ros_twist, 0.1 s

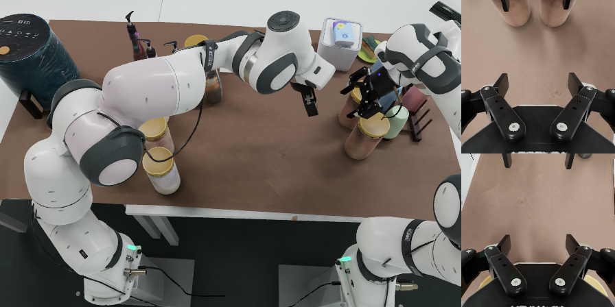R 418 -304 201, -5 54 -84, 99 12 2, 83. L 405 -198 225, 5 -38 -92, -100 -9 -1, 82. Camera -196 18 1077, 44 2 -90, 5 -100 0

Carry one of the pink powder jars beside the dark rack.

right_twist: {linear: {x: 0.042, y: 0.140, z: -0.017}, angular: {x: 0.10, y: 0.02, z: 0.04}}
right_gripper: {position: 0.083}
left_twist: {linear: {x: 0.008, y: 0.143, z: 0.021}, angular: {x: 0.00, y: 0.02, z: 0.04}}
left_gripper: {position: 0.082}
